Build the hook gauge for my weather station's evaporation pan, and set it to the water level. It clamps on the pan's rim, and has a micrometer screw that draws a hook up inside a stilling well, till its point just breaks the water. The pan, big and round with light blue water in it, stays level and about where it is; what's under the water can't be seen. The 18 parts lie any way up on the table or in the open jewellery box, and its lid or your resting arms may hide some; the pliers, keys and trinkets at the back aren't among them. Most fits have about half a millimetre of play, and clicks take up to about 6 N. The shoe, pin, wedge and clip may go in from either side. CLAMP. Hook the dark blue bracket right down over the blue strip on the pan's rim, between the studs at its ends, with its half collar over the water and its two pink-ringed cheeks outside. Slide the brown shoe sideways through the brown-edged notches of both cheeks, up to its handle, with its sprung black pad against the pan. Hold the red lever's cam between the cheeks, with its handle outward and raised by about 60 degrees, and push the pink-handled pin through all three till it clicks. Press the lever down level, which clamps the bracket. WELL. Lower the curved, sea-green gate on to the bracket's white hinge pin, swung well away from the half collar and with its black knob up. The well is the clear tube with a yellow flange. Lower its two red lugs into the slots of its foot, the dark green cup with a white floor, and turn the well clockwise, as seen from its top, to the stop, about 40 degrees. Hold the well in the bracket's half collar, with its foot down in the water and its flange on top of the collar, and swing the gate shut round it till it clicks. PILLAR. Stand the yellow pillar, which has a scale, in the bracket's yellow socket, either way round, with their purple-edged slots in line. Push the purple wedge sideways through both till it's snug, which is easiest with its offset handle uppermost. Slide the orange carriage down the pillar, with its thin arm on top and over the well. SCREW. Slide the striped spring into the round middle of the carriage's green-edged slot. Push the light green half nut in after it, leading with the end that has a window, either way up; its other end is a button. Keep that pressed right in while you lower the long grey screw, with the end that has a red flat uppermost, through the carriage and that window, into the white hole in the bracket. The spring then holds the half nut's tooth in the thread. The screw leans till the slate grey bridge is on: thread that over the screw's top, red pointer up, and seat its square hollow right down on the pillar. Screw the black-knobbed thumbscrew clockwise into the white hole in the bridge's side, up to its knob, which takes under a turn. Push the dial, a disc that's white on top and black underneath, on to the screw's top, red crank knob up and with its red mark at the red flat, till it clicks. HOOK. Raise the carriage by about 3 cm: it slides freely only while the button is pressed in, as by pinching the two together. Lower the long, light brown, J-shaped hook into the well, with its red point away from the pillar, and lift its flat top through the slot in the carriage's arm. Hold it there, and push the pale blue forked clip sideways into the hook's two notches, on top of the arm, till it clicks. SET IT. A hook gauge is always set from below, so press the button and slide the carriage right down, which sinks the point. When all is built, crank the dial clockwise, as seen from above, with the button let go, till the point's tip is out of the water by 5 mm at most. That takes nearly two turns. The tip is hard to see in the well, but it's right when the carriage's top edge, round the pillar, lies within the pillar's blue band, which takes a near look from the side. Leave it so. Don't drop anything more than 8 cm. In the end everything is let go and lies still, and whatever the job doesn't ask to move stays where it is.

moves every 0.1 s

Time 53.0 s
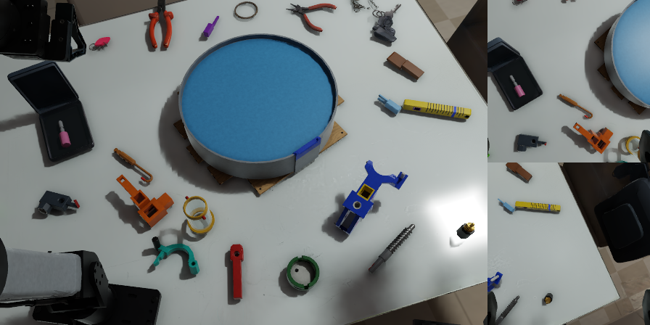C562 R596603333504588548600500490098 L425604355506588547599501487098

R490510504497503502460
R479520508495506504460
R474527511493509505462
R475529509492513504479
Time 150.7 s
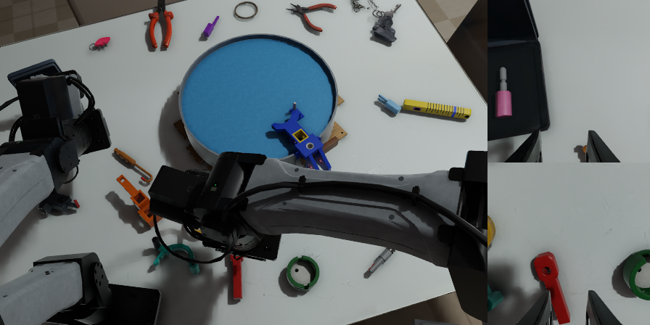C562 R490662305502598517598502480025 L416660360482571568597502523031

R492503487512495499500 L476518492501494500500
R492505482514493499500 L469523489500492500500
R493502487511495500500 L479520490498495500500
R494502487512495501500 L482525496496496499500
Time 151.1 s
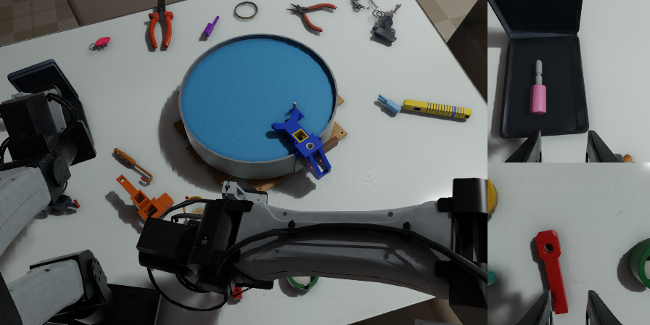C562 R488664297501596528600502490025 L405665357474568569594502534031

R493502488513495502500 L482526502497496499500
R495503486513495501500 L481530501496496498500
R495502488511496501500 L484528499495497498500
R496500496508498501500 L492520498495499498500
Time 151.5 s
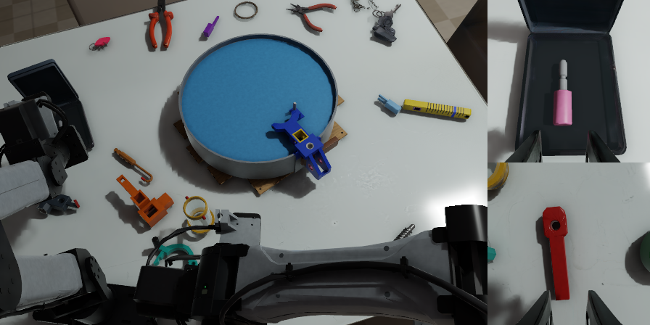C562 R486666291498593537600503498025 L398671358470569566592502539031

R496501499508499502500 L499513499496501498500
R496504499508498502500 L502507500
R497506497508497502500 L502506500
R497505497508498501500 L501505500
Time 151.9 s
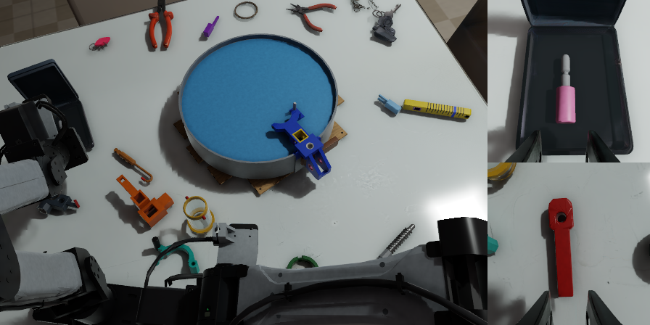C562 R485668289496591542600504502025 L398673358471570565592502539031

R497504499507498501500 L501505500
R496504499507499501500 L501504500
R497506499507499501500 L501502501
R497507499506499501500
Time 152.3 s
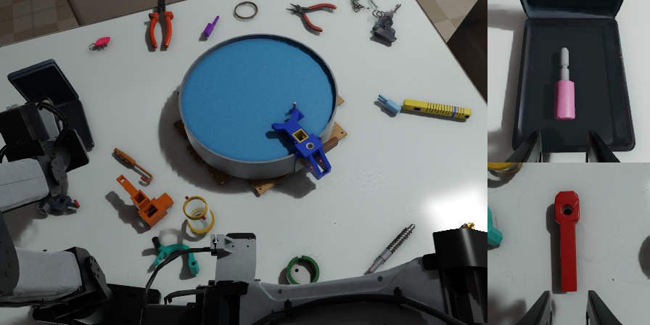C562 R484669287493589546600505505025 L398674357472571564592501538031

R499506501505499500500
R499505503504500499500 L500499502
R499504504503501499500 L499498502
R498503503503500500500 L499498502
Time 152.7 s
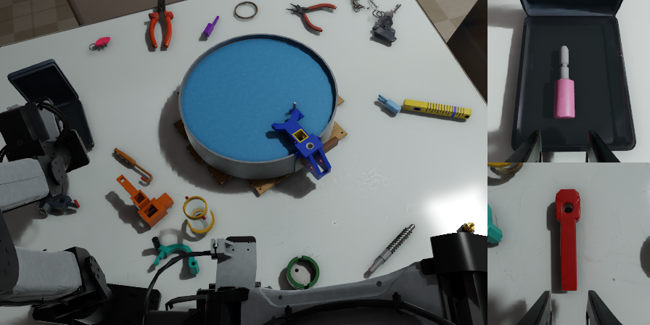C562 R485669287492588547600505506025 L398674357472572564592501538031

R498503503 L499498502
R498503503 L499498502
R500504502 L499498502
R500504501 L499498502
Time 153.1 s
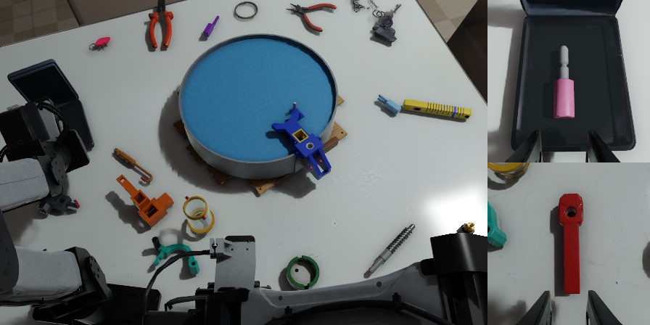C562 R484669287491587549600506506025 L398675357472572564592501538031

R501505501 L499498502
R501505500 L499498502
R502505500 L499497502
R501504500 L499498502
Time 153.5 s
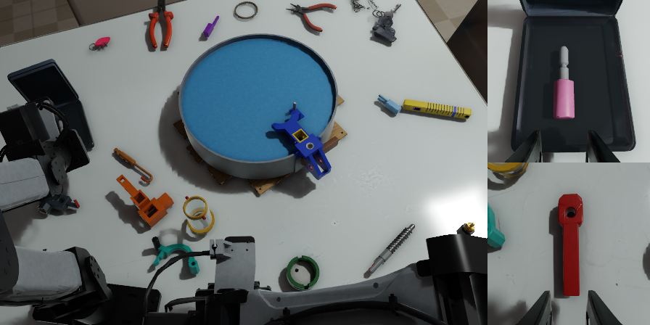C562 R484670288492587549600506506025 L398674358472571564592501538031

R501502500 L499498501
hold
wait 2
R500507503500501499506
R500512505500501499506
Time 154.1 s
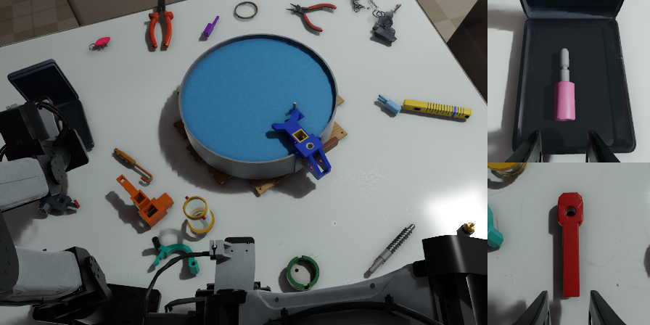C562 R484671288492587549600506506029 L398674358472571564592501538031

R500515507
R502512507
R502507507
R502506508
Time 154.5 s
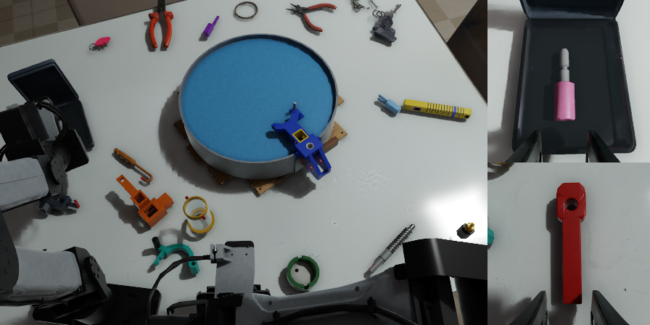C562 R484675288492587549600506506030 L398674358472571564592501538031

R501506510
R502508511
R502508511
R502507510
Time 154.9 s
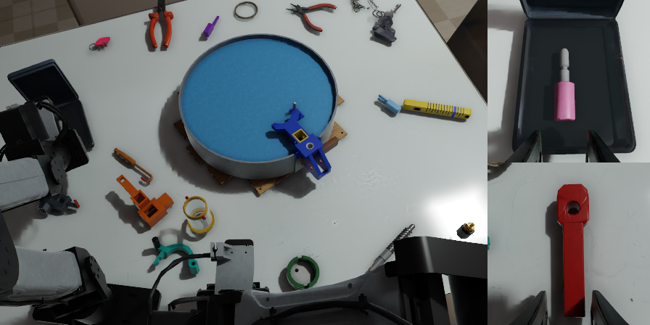C562 R483677289492587549600506506030 L398674358472571564592501538031

R503505508
R503502507
R502501506
R501500506
R502500506
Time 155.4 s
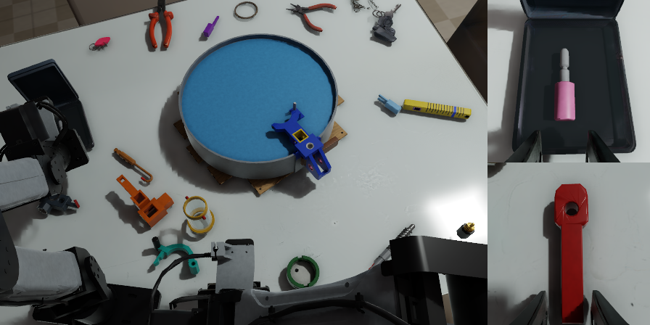C562 R483678290492587549600505506030 L398674358472571564592501538031

R502500506
R501500505
R500500502
hold
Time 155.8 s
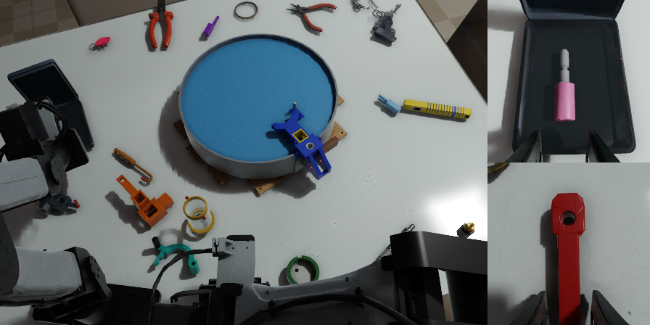C562 R484678291493587549600505506030 L398674358472571565592501538031

hold
R500500500499500499469
R500500500499500499469
R499499500499500500488
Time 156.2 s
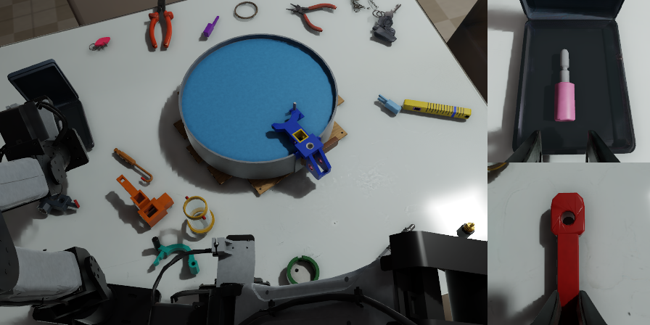C562 R484678291493587549600504506013 L398674358472571565592501538031

R498499500499500501488
R498499499499500500488
hold
R497499499
R497499499
R498499499
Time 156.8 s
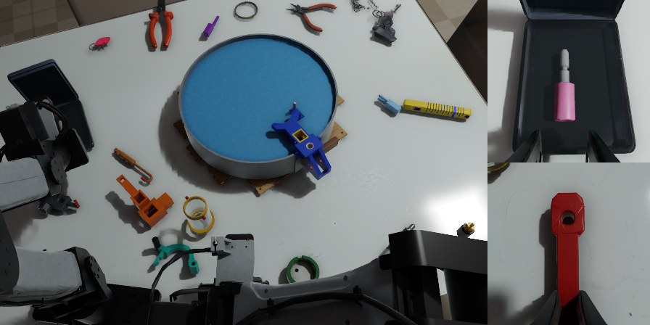C562 R484678291493587549600504506013 L398674358472571565592501538031

hold
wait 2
L498504505500499501505
L497508508501499501505
L496512509
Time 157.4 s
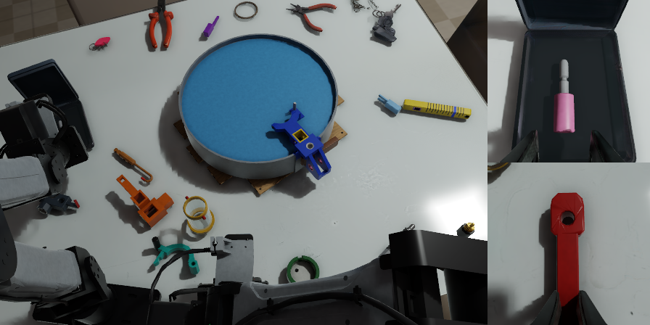C562 R483678291493587549600504506013 L397674360472569566592501538034

L497515506
L498511504
L498508504
L497508505
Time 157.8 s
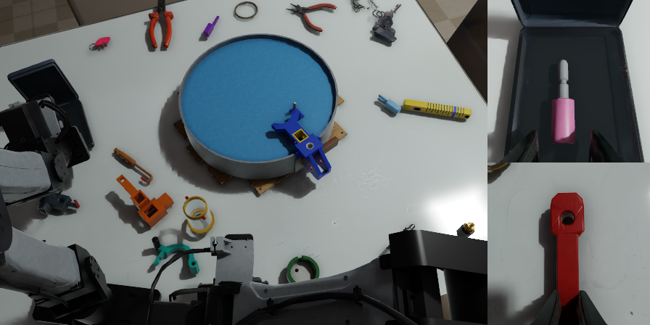C562 R483678291493587549600504506013 L397677362472569566592501538034

L497510505
L497511505
L497510503
L498508501
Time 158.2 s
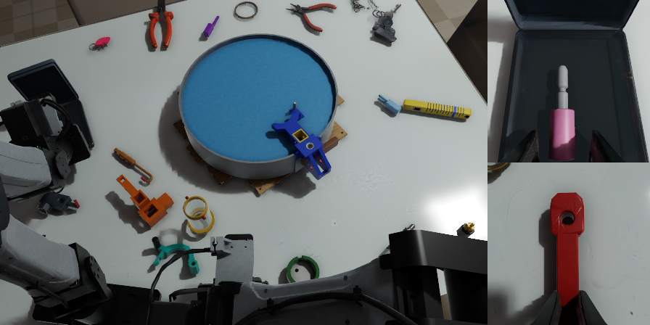C562 R483678291493587549600504506013 L396678363472570566592501538034

L499506500
L499505499
L499505499
L499505499
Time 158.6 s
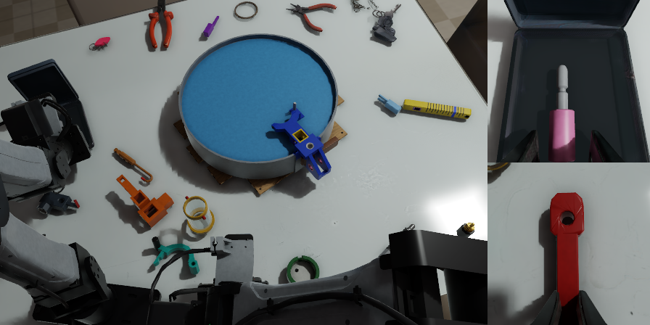C562 R483678291493587549600504506013 L396679363472570566592501538034

L499504499
L499502500
hold
hold
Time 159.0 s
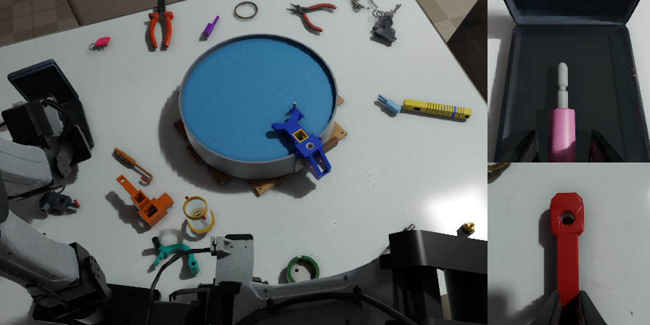C562 R483678291493587549600504506013 L396680364472570565592501538034

L500500499500499500472
L500500499500499500472
L500500499500499500488
L500500499500500500492
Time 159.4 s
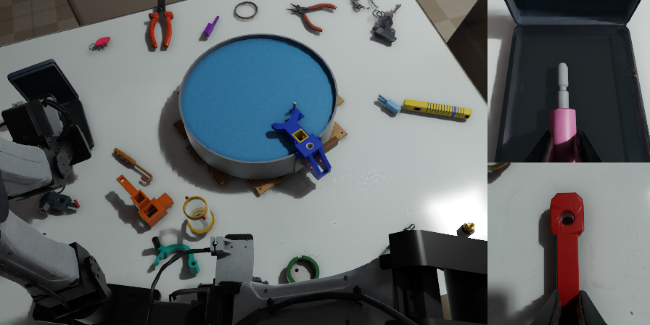C562 R483678291493587549600504506013 L396680364472570565592502538016

L500501499500500500492
L500500500500500500492
L500501499
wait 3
R501488503498501500490
R503476506496501500490
R506472517489504502490
R508469527483506505490
